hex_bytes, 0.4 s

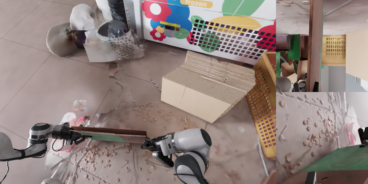R -59 864 147, -78 63 1, -58 -73 35, 0. L -400 945 234, 99 12 -11, 11 0 99, 5. Camera 1097, -9 87 49, 100 10 0

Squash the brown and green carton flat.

77E82B8357E579B84EFFF87283A80782F815817C80
